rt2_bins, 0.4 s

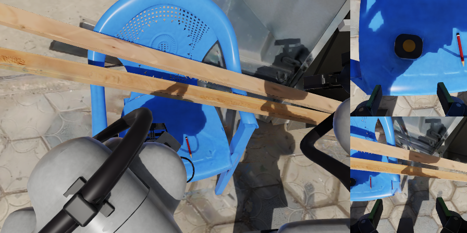R 351 -356 456, 50 0 -87, 2 -100 1, 91. L 338 56 58, 38 1 -92, 2 -100 0, 91. Camera -13 57 1024, 46 -8 -88, -9 -99 5

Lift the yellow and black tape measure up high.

0 128 128 128 128 128 128 0 130 133 118 127 129 112 0
